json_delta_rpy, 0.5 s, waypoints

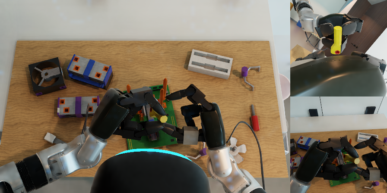R 254 -14 178, 3 98 18, 78 -14 61, 48, tips -31 54 137, -32 110 128, -56 40 57. L 226 -5 215, 0 -98 -17, 75 -11 65, 12, tips -1 74 129, 3 92 132, 43 42 57. Camera 0 0 859, 38 4 -92, 9 -100 -1

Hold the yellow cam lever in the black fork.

{"right": {"position": {"x": -4.0, "y": 3.0, "z": -1.1}, "rotation": {"roll": 0.1, "pitch": 0.5, "yaw": 0.7}, "grip": 0.58, "index": {"index_x": 0.2, "index_y": -0.7, "index_z": -0.1}}, "left": {"position": {"x": 0.0, "y": 0.2, "z": 0.1}, "grip": 0.00, "thumb": {"thumb_x": 0.0, "thumb_y": -0.1, "thumb_z": 0.0}, "index": {"index_x": 0.0, "index_y": 0.2, "index_z": 0.1}}}
